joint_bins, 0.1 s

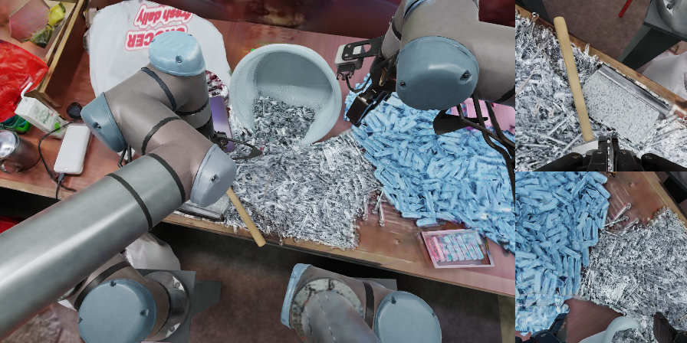R joints 76 -102 114 -102 -90 -57, 413 -217 233, 1 0 -100, -69 72 0, 88. L joints 52 -102 128 -106 -93 -56, 328 149 131, -15 6 -99, -32 94 11, 6. Camera 73 -9 753, 35 4 -94, 4 -100 -3

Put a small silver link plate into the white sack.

128 128 128 128 128 128 255 141 120 132 130 129 129 0
